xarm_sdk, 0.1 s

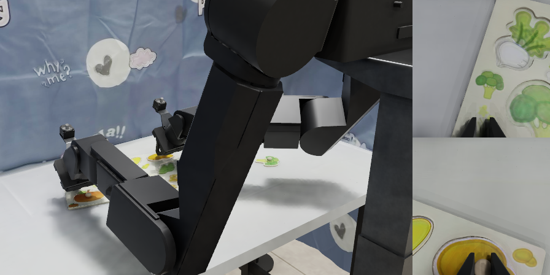R 566 19 24, 71 6 -70, 7 -100 -1, 12. L 532 274 18, 69 -1 -72, -1 -100 0, 10. Camera -411 609 510, 74 -56 -37, -60 -80 0
right.set_servo_cartesian([565.9, 19.2, 23.9, -179.3, -45.7, 3.5])
right.set_gripper_position(100)
left.set_servo_cartesian([532.0, 274.2, 18.5, 179.6, -43.6, -0.1])
left.set_gripper_position(82)

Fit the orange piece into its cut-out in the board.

right.set_servo_cartesian([566.0, 19.5, 23.9, -179.5, -45.7, 3.7])
right.set_gripper_position(0)
left.set_servo_cartesian([528.1, 274.1, 10.7, 179.1, -42.1, 0.2])
left.set_gripper_position(87)
